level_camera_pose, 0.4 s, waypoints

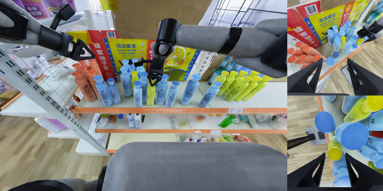R 51 308 404, -15 99 3, 16 0 99, 56. L -226 150 375, 44 64 63, 82 0 -58, 69. Base. Camera 494, 0 72 69, 100 0 0
R513577351485599503516500599056 L444538344544564563582500442069 B500500500

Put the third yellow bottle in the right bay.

R512580351486599503516499599016 L443538344544564563582500442070
